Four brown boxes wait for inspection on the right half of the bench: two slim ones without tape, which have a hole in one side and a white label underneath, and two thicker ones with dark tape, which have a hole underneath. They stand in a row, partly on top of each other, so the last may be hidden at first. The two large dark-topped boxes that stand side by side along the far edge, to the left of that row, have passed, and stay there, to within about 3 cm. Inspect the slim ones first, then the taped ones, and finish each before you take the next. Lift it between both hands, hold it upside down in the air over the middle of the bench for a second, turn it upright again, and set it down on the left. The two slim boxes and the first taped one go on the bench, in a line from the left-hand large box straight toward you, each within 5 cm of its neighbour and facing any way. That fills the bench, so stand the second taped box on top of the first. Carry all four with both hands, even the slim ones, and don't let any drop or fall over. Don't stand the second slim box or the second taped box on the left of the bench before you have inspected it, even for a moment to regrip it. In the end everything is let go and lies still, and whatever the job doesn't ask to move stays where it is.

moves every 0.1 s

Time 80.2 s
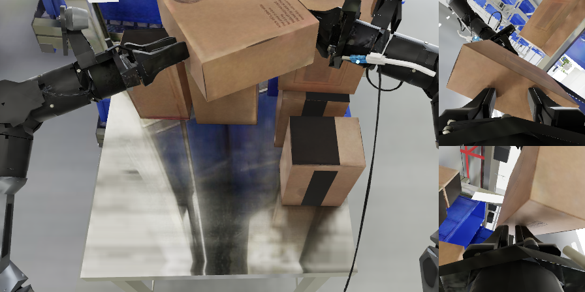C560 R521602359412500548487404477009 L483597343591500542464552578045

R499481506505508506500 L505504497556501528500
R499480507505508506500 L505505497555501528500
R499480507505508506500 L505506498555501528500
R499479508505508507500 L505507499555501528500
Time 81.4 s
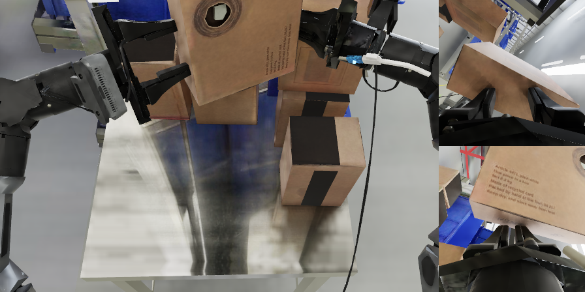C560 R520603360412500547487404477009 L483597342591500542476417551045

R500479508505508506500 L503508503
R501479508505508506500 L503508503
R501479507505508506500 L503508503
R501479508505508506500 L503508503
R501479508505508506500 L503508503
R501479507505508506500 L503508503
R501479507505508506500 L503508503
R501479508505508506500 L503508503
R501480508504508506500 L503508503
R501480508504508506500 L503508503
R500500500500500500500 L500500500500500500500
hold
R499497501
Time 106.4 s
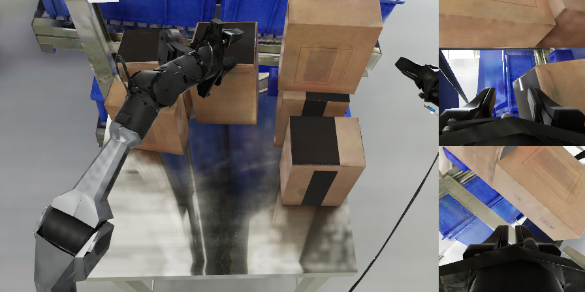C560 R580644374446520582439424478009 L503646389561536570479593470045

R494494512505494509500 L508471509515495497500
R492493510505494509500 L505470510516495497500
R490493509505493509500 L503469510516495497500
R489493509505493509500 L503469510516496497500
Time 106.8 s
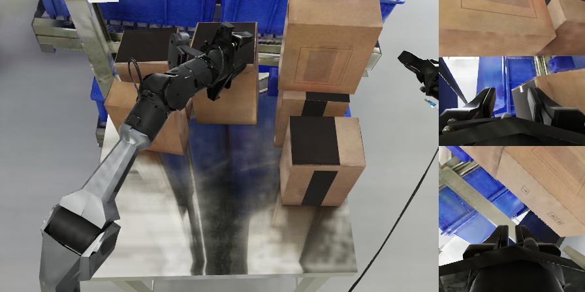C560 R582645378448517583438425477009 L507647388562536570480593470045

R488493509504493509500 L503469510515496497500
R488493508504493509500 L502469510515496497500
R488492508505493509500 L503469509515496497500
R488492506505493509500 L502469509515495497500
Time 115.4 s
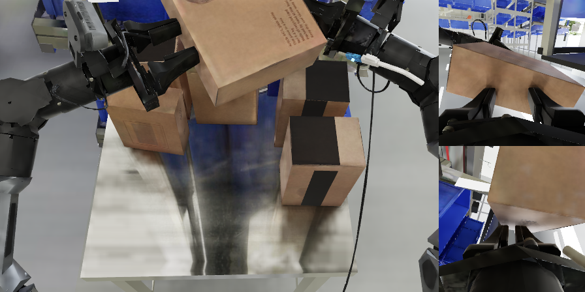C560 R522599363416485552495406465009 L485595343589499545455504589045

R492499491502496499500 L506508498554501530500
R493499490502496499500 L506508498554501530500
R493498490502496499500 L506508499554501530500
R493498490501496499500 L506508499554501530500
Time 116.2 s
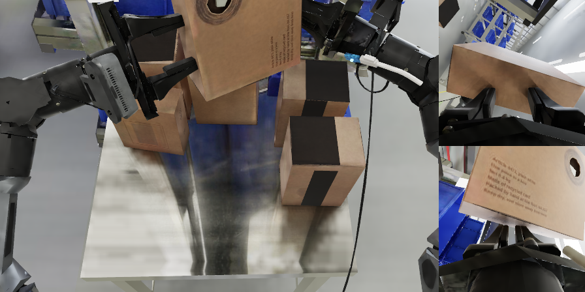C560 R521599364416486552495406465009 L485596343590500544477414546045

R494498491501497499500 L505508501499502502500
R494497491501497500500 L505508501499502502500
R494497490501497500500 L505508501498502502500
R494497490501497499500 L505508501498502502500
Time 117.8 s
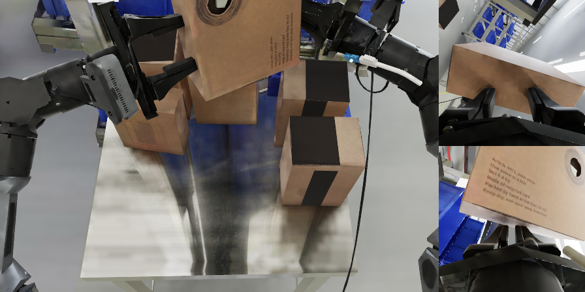C560 R521599364415486552494406465009 L485596343590500544478413545045

R494497491501497500500 L505508501497502501500
R494497491501497500500 L505508501497502501500
R494497490501497500500 L505508501497502501500
R494497490501497500500 L505508501480503493500
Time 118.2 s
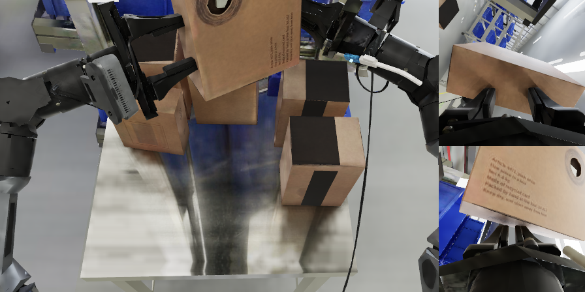C560 R521599364415486552494406465009 L485596343590500544478413545045

R494497490501497500500 L505508501464503485500
R494497490501497500500 L505507501451504478500
R494497491501497500500 L505508501446504476500
R494496490501497500500 L506508501444504475500
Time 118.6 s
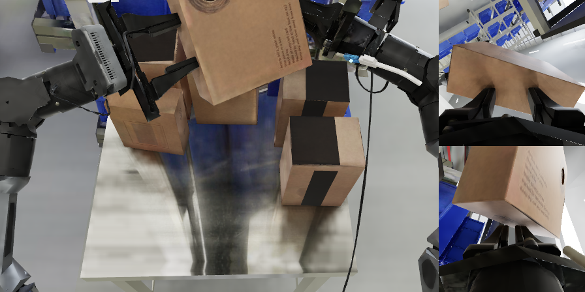C560 R521600364415486552494406465009 L485596343590500544461451578045

R494496490502497500500 L506508501444504474500
R495496491501497500500 L506508501444504474500
R495496491501497500500 L506508500444505474500
R494496490502497500500 L506507499444505475500
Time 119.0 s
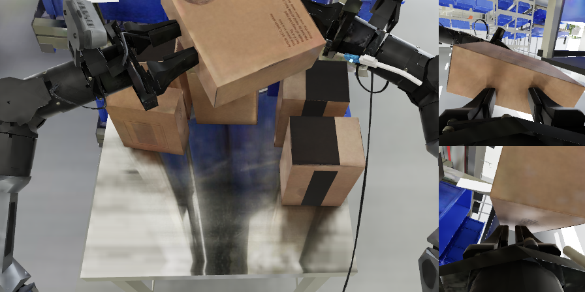C560 R521600364416486552494406465009 L485596343590500544456507589045

R494496490502497500500 L507507499445505475500
R494496490502497500500 L507506498445505475500
R494496490501497500500 L507506498445505475500
R494496490501497500500 L507506498445504475500
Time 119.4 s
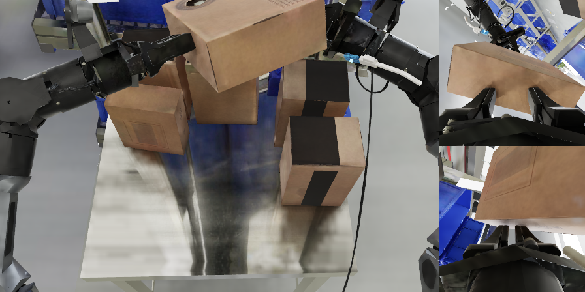C560 R521599364415486552494406465009 L485595344590501544470573561045

R494496490501497500500 L507506498446504475500
R494497490501497500500 L507506497446504475500
R494497490501497500500 L507505497447504475500
R494497490502496500500 L507504497447504475500
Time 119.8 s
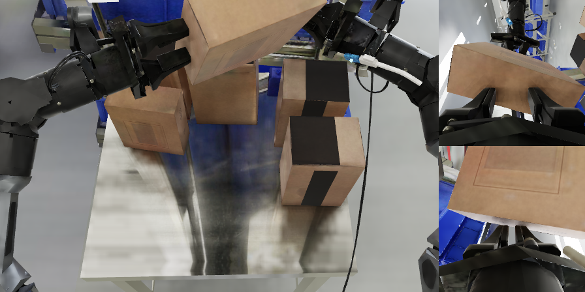C560 R521599364416486552494406465009 L485595344590500543496600507045

R494497490502496500500 L507504497447504475500
R488506487504494497500 L497515495463500486500
R482515485505492494500 L488527494479498498500
R480518484506491494500 L484530495491497506500
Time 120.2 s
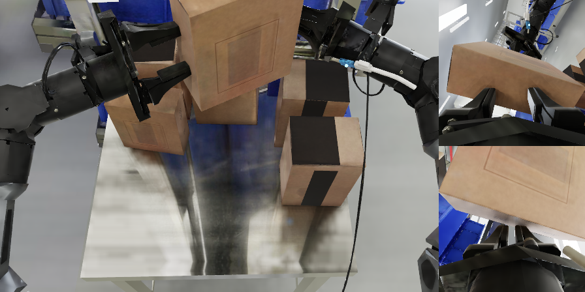C560 R519603363414488549492407463009 L482599343589503545512595470045

R478522485506491494500 L480536496495496511500
R477527487506491493500 L478541496496496513500
R480523489505492494500 L483538495497498513500
R481526491505492494500 L484538493497499513500
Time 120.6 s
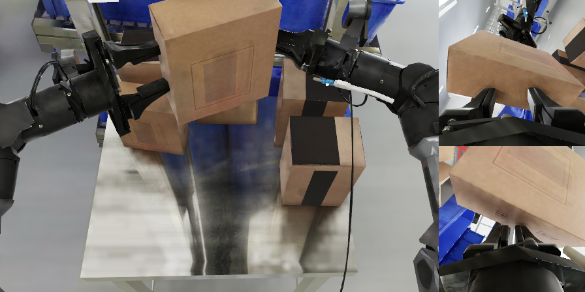C560 R512612360409494541487410458009 L474607343585512552506595468045

R480530491505493493500 L484541491497500513500
R483526492504494493500 L487538491497501512500
R482528495504496493500 L486540491497501512500
R482529497505497493500 L484543491497500512500
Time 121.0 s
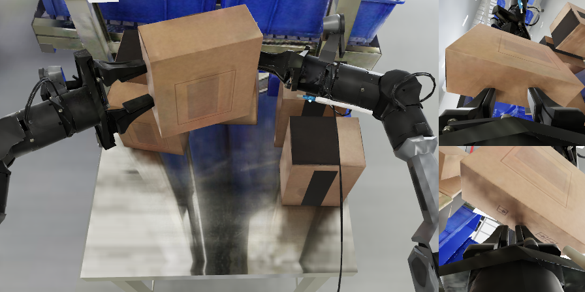C560 R506621359407500536482413453009 L467615343581519556500594467045

R486521498504499495500 L489537491497502510500
R486523498504500494500 L488539491497502510500
R484525498504500493500 L486542490497502510500
R488518499503500495500 L491535489497504509500
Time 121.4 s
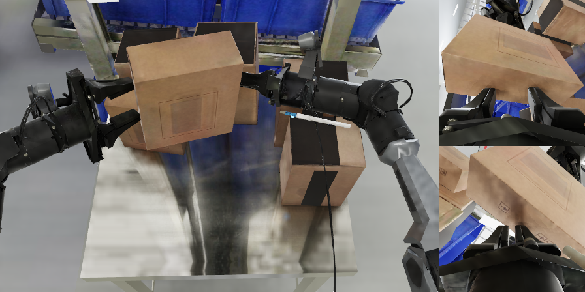C560 R500631356405508532476418448009 L460625343575526561495594466045

R486521500503501494500 L492536489497505508500
R485526500503502492500 L491538488497505507500
R489519501503502494500 L495532488498505506500
R488522502503503493500 L496532488498506505500
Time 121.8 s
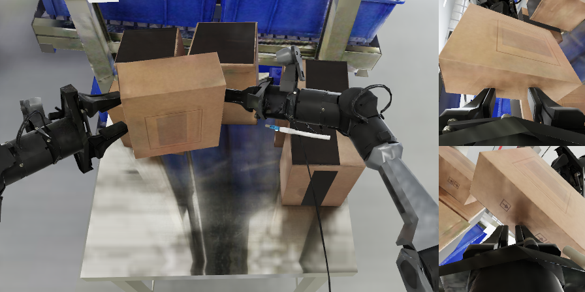C560 R494641355406517530468423444009 L453635343570531564491593465045

R486526502503504492500 L495534488499507504500
R490518502502504494500 L499527488499507503500
R489521503502504493500 L499531488498508504500
R488525503502505492500 L497535487498508505500
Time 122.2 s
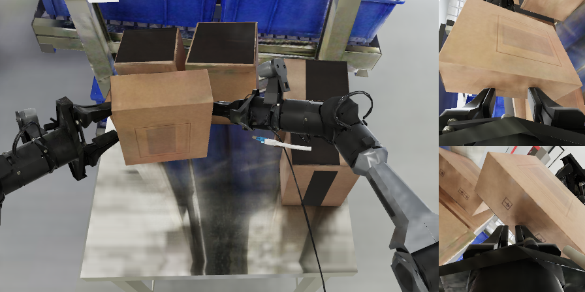C560 R488649353408525530461428442009 L447643344567533567489593465045

R492518504502505494500 L502528486498509504500
R492520504502506493500 L502532487498510503500
R492522505502507492500 L502536488498511502500
R494517506502507494500 L505532487497511502500
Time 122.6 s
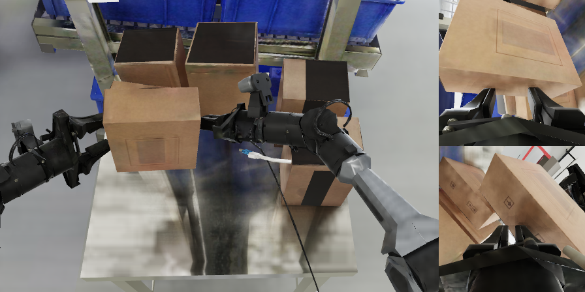C560 R483658351412534532453434441009 L441652344564536568485593465045

R494521507502508493500 L505534488497512502500
R493524508502509492500 L504536487497513501500
R491528507503510491500 L502540488498512502500
R491531507502511491500 L503541489499512502500
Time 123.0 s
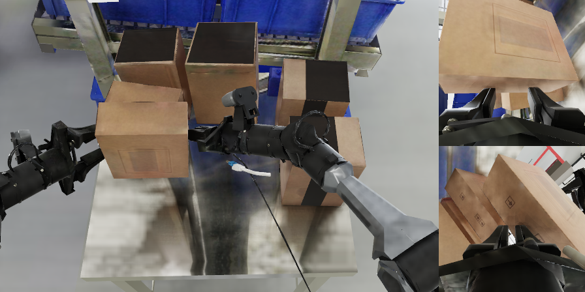C560 R479668350417542536445439443009 L435663345561540569481591464045

R494530509502512491500 L505538490500513501500
R496527511502512492500 L506535491500513501500
R501515512503510495500 L512523489500514499500
R504511515504510496500 L515519489500514498500
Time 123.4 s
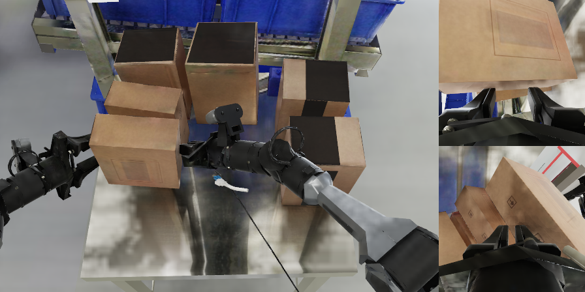C560 R474678348422549540437443447009 L429673347558542570477590464045

R507509517504510496500 L517517489499515498500
R508508519504511496500 L517517489499514497500
R509505519504510497500 L519513487499514497500
R511502520505509498500 L521509487500514496500
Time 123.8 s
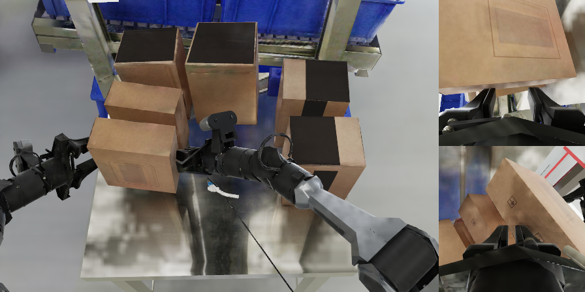C560 R472683348425552542434445449009 L427679349557544569475590463045

R512500521505509498500 L522507487500514496500
R513500522505509498500 L522506487500514496500
R513499522505509498500 L522505487500514495500
R513499522505509498500 L522505487500514495500
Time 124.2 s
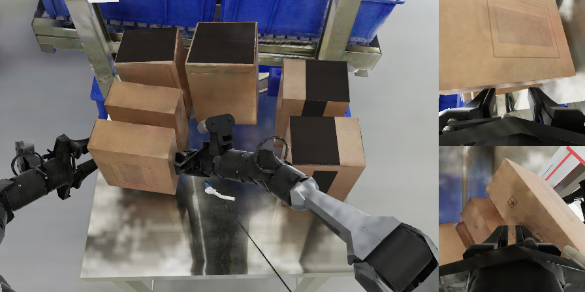C560 R471685348426553542433445450009 L426682350557545569474589463045

R514498522505509498500 L522504487500514495500
R514497522505509498500 L522503486500514495500
R515494522506509498500 L523499485501514495500
R516492522506508498500 L524497484501514495500
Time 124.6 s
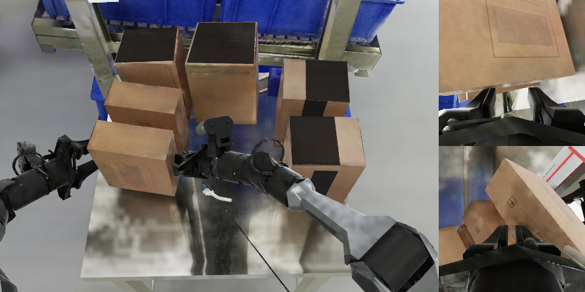C560 R471687348427554543431445452009 L426684351557546568473589463045

R516491522506508499500 L524495483501514495500
R516491523506508499500 L524495483501514495500
R516491523507508499500 L525495483501514494500
R515491521506507499500 L525494483501514494500
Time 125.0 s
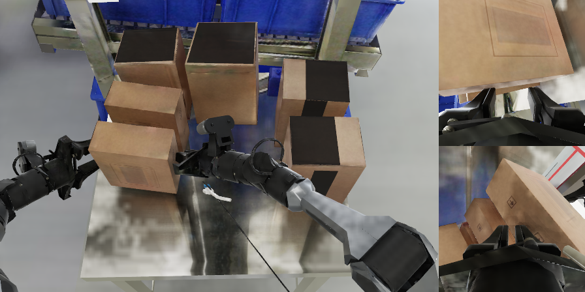C560 R472687350429554546430447453009 L426685351558545567472589464045

R512492517505505499500 L523494484500513494500
R508493510503503500500 L520494486500511495500
R503494505 L515495490500508496500
R500495501 L511495493500505496500
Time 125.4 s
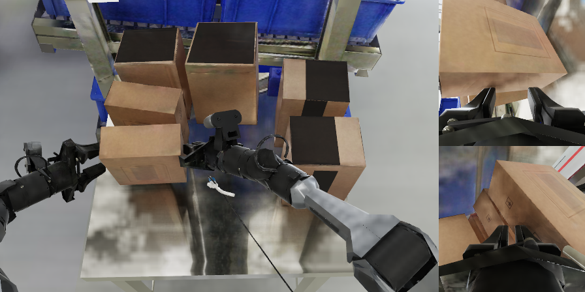C560 R475686354432553551427449454009 L430684348564544563472590466045

R498497499 L508496495500504497500
R497497497 L506497497500503498500
R496498496 L504498498
R496498496 L503499499
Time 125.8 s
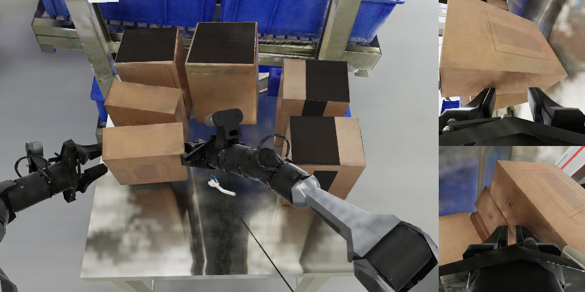C560 R476686355432553551426450454009 L431683347566543562473590466045

R496498496 L502499499
R496499496 L502499499
R496499496 L502500499
R497499496
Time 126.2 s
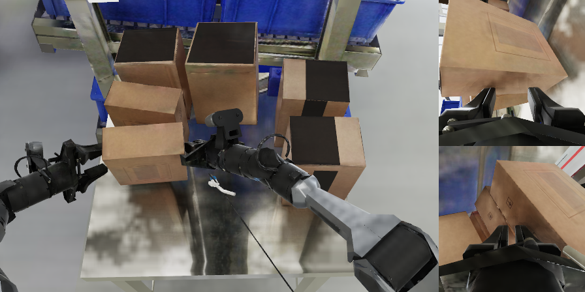C560 R476686355432552551427450454009 L431683347566542562474590466045

R497499496
R497499497
R497499497
R498499498
R498499498
R498499498
R498499498
R498499498
R498499498
R498499498
R498499498
R498499498
R498499498
R499503498499501499500 L502507502
R499507497 L501513504
R500511497499502498500 L501519505501502500500
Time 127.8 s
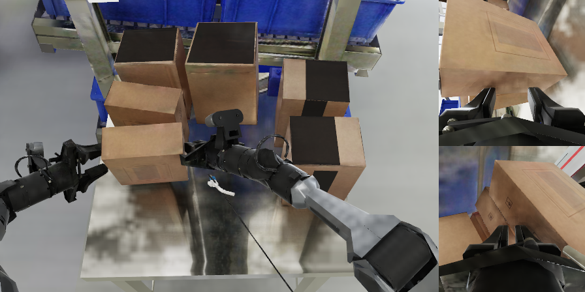C560 R476686354433553552426449456009 L431685348567542561474590466045

R500514496499502496500 L502522504501503501500
R499515497499501496500 L502520502500503501500
R499515497499501497500 L503517500500503502500
R499514503500500497500 L504512504500503501500
